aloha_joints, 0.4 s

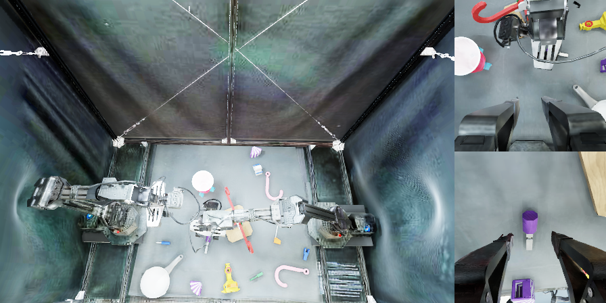R joints 2 45 -33 9 77 100, -66 85 50, -15 1 -99, -15 -99 1, 41. L joints -4 -33 19 2 80 -4, -4 211 300, 0 -39 -92, -100 0 0, 23. Camera -219 16 1240, 44 -1 -90, 1 -100 1
[-0.065, -0.584, 0.336, 0.040, 1.389, -0.076, 0.38, 0.036, 0.777, -0.583, 0.158, 1.339, 1.745, 0.68]

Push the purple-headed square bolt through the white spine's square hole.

[-0.065, -0.584, 0.336, 0.040, 1.389, -0.076, 0.38, 0.037, 0.774, -0.562, 0.158, 1.310, 1.748, 0.70]
